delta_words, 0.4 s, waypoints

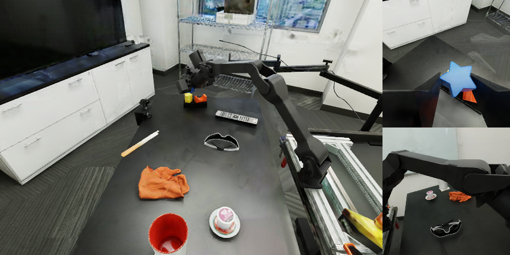R -10 465 939, -41 67 62, 84 0 54, 37. Camera 581, 0 61 79, 100 0 0

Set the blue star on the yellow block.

R up 1 away 1 tipaway 0 close 10
